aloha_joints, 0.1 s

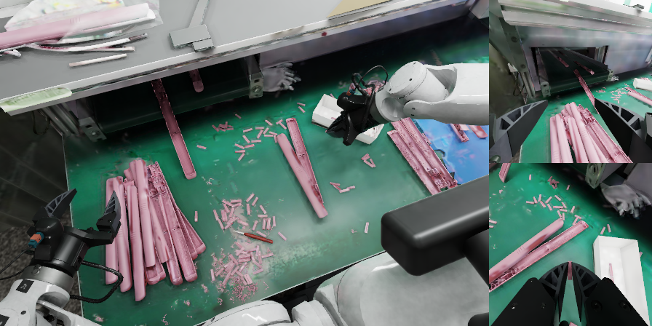R joints 17 -20 -38 -117 84 40 1, 407 -179 82, 34 36 -87, 73 -68 0, 5. L joints 101 -73 -150 -116 -2 38 -82, 360 409 215, 88 -39 -29, -40 -92 2, 90. Camera 49 200 796, 43 -15 -89, -33 -94 0
[1.759, -1.272, -2.615, -2.031, -0.043, 0.671, -1.437, 1.00, 0.304, -0.348, -0.655, -2.041, 1.473, 0.695, 0.015, 0.06]

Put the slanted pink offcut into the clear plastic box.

[1.759, -1.272, -2.615, -2.031, -0.043, 0.671, -1.437, 1.00, 0.386, -0.171, -0.697, -1.979, 1.248, 0.720, 0.266, 0.00]
